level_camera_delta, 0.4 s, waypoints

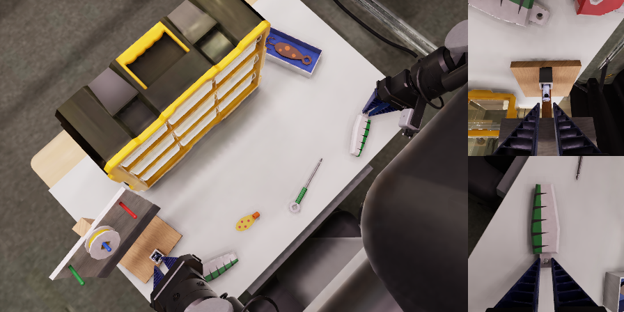R 331 994 306, -48 84 -25, -87 -42 27, 18. L -155 920 -54, -43 84 33, -60 0 -80, 21. Camera 1016, 0 98 19, 100 0 0

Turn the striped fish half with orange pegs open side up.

R494464501489511501482 L500500500500500500533
